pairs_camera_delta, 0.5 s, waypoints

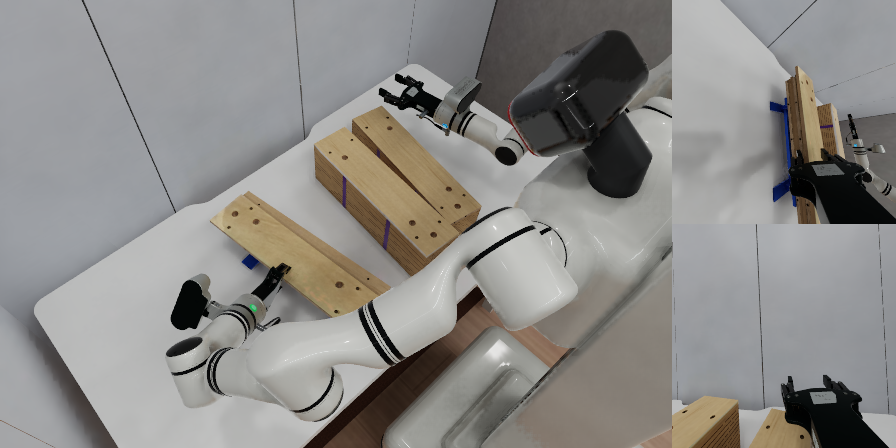R 136 -332 1278, -78 -51 35, 62 -64 46, 59. L -108 106 1018, 27 -27 92, 40 -84 -37, 39. Camera 1032, 0 -57 -82

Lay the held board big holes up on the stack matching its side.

L: position x=+20 y=-11 z=+27 rotation rx=+2.6 ry=+1.6 rz=-1.2 grip=+1
